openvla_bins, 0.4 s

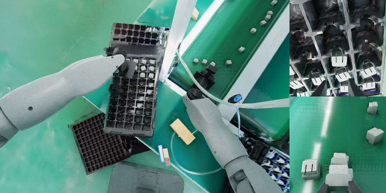R 327 -135 957, 53 -67 52, 82 56 -12, 17. L -85 -109 802, 4 4 100, -96 -27 5, 23. Camera 918, -1 -21 -98

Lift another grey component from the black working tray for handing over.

134 128 132 130 129 130 29 127 130 137 127 130 127 65
